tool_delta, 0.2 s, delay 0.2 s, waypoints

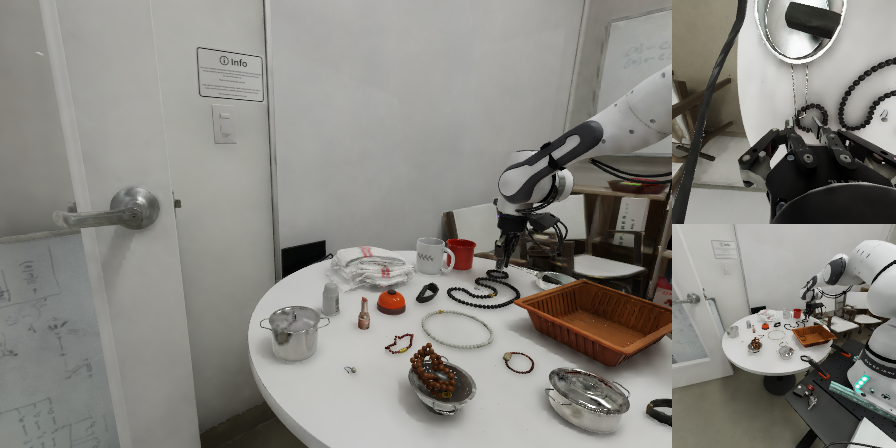R 508 372 969, -6 100 5, -73 0 -69, 32. Camera 403, 0 25 97, 100 -1 0

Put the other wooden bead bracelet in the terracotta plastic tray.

R498495511501499500501
